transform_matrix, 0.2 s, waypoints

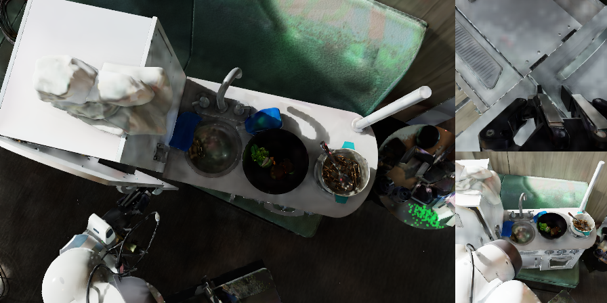R 564 3 -92, 51 -78 -37, 36 58 -73, 33. Camera 406 -201 1051, 16 -6 -99, -33 -95 0
matrix: -0.782 0.357 0.511 0.564 -0.244 0.579 -0.778 0.003 -0.574 -0.733 -0.366 -0.092; gripper: 0.033

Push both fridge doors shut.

matrix: -0.765 0.409 0.498 0.574 -0.196 0.589 -0.784 -0.012 -0.614 -0.697 -0.370 -0.084; gripper: 0.034
